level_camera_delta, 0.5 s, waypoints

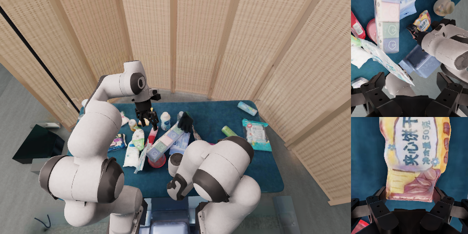R 24 1187 308, 0 100 1, 4 1 -100, 75. L -117 830 463, 18 84 -51, 72 -47 -51, 85. Camera 1210, 2 84 54, 100 -2 0

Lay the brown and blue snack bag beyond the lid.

R500501502499500499510 L500500500
